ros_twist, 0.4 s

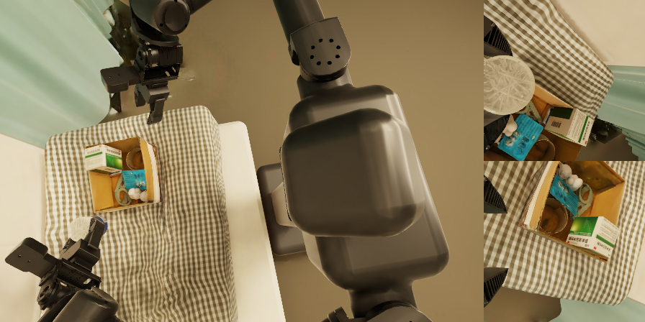R 437 -325 228, 46 19 -87, 38 -93 0, 61. L 625 -17 230, 26 -60 -76, -85 -52 11, 63. Camera 208 31 953, -4 -22 -97, -99 17 0

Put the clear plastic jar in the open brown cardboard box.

right_twist: {linear: {x: 0.000, y: 0.000, z: 0.000}, angular: {x: 0.00, y: 0.00, z: 0.00}}
right_gripper: {position: 0.061}
left_twist: {linear: {x: 0.008, y: -0.144, z: -0.024}, angular: {x: -0.06, y: 0.00, z: 0.02}}
left_gripper: {position: 0.049}
